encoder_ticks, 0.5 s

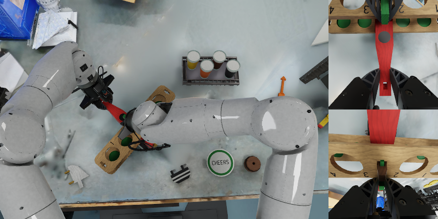R joints 23 -78 -34 -103 -43 -22 28, 415 121 149, 33 38 -86, -76 66 0, 11. L joints -20 -67 59 -61 -49 -31 -65, 483 197 104, -19 -21 -96, -75 66 0, 24. Camera 120 6 1026, 34 -2 -94, -5 -100 0
2304,1157,1663,874,1554,1794,2371,11,1815,1284,2717,1357,1492,1694,1310,24

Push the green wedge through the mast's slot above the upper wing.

2303,1152,1664,879,1565,1785,2370,0,1814,1286,2724,1364,1499,1701,1310,0
